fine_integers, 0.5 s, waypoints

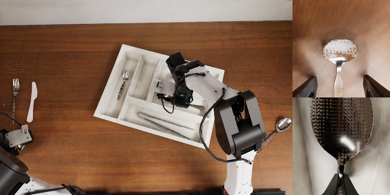R 368 -106 18, -1 -1 -100, 96 -27 -1, 6. L 183 529 14, -10 14 -99, -85 -53 1, 52. Camera 32 29 912, 37 0 -93, -2 -100 0
36817,-10629,1809,25053,18902,-285,610,18301,52900,1386,-26741,14766,2330,5215

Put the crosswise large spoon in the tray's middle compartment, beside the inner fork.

36899,-10912,1304,25287,18563,-241,0,18151,52924,884,-26699,14816,2270,5272
